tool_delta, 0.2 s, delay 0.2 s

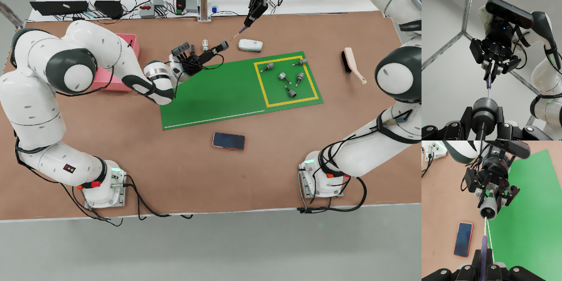R 139 563 629, -37 87 -32, -4 33 94, 10. L 46 653 599, 81 -57 13, -26 -56 -79, 32. Camera 1018, 1 95 31, 100 -1 0

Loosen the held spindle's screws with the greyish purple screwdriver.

R506502511500500500490 L501499500500500500468
